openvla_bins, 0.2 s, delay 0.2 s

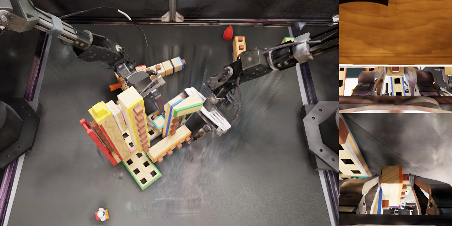R 44 59 741, -48 68 56, 63 71 -32, 43. L -31 26 754, 53 83 17, 79 -56 26, 30. Camera 729, 0 -41 -91

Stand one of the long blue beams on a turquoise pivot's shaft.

127 127 128 128 128 128 0 128 128 128 128 128 128 0
